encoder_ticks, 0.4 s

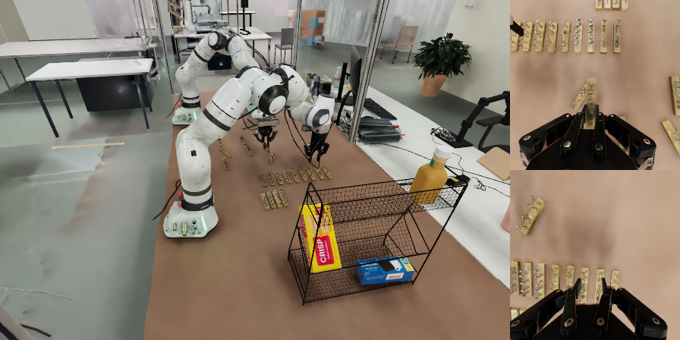R joints 5 40 23 -95 -16 130 -61, 615 -242 72, -5 1 -100, 100 7 -5, 46. L joints -21 42 -35 -105 29 151 20, 397 -50 71, 2 -26 -97, -100 -2 -1, 22. Camera 41 -1402 865, 17 81 -57, 98 -21 0
2103,2502,2305,971,1870,3531,1350,46,1809,2526,1648,852,2374,3764,2270,22

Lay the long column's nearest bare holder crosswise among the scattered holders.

2146,2388,2361,758,1827,3637,1343,46,2046,2410,1567,637,2319,3824,2415,0
